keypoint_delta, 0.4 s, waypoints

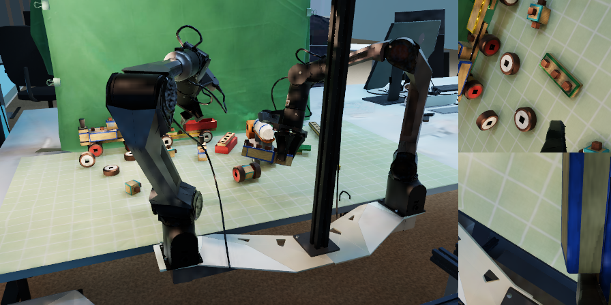R 155 377 950, -19 93 -32, 66 36 66, 31. L -131 257 971, -24 70 67, 59 66 -47, 52. Camera 499, 0 36 93, 100 0 0

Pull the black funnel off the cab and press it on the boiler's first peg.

R476495489530519527492501529 L500496498506501502499495504
